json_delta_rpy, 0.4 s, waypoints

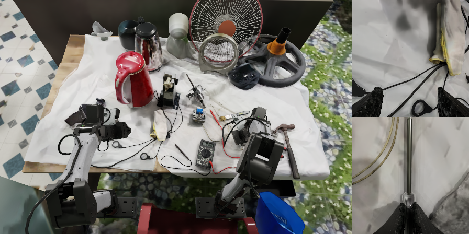R 314 -344 12, 20 8 -98, 30 -95 -1, 10. L 297 190 121, 41 -38 -83, 1 -91 42, 53. Camera -101 -21 968, 49 -2 -87, 0 -100 2

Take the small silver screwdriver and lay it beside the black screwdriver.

{"right": {"position": {"x": 1.8, "y": 23.8, "z": 34.7}, "rotation": {"roll": 0.1, "pitch": 0.2, "yaw": 0.1}, "grip": 0.00}, "left": {"position": {"x": 0.9, "y": -7.7, "z": 2.3}, "rotation": {"roll": -4.2, "pitch": 0.2, "yaw": -0.4}, "grip": 0.58}}
